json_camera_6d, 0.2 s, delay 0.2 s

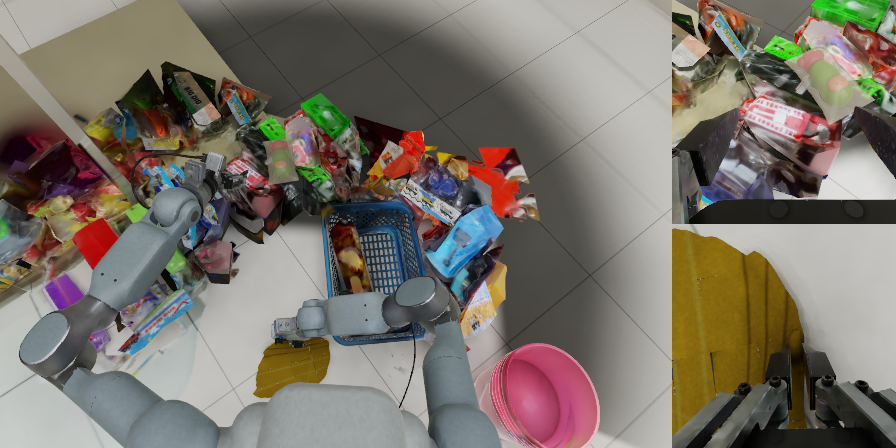R -151 367 1461, -32 40 86, -12 -92 38, 11. L -288 -159 1273, 22 -43 88, 95 29 -10, 87. Camera 1519, 1 -38 -92
{"right": {"position": [-0.151, 0.367, 1.461], "rotation": [-0.941, -0.014, -0.339, -0.122, -0.918, 0.378], "gripper": 0.011}, "left": {"position": [-0.288, -0.159, 1.273], "rotation": [0.209, -0.858, -0.469, 0.952, 0.288, -0.102], "gripper": 0.087}}

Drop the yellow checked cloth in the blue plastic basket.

{"right": {"position": [-0.142, 0.312, 1.358], "rotation": [-0.941, -0.036, -0.337, -0.100, -0.921, 0.376], "gripper": 0.000}, "left": {"position": [-0.288, -0.159, 1.273], "rotation": [0.209, -0.858, -0.469, 0.953, 0.287, -0.101], "gripper": 0.088}}
